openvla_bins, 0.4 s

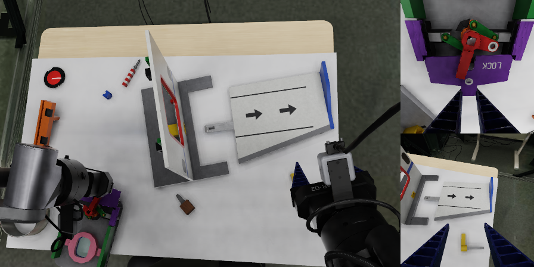R 204 51 638, -8 -57 82, 97 -25 -8, 60. L -236 105 856, 12 13 98, -97 -19 15, 24. Camera 856, -13 -21 -97

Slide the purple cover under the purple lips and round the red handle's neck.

128 128 128 128 128 128 149 127 132 127 127 125 129 0
